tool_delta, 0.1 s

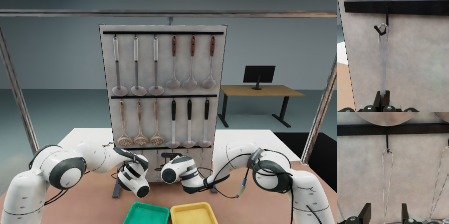R 29 794 997, 7 51 86, 100 -2 -7, 42. L -268 835 1037, -41 24 88, 91 1 42, 6. Camera 1057, 0 38 92, 100 0 0

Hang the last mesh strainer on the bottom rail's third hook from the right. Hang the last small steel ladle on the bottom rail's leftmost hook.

R499499502500500500501 L500500500500500500531
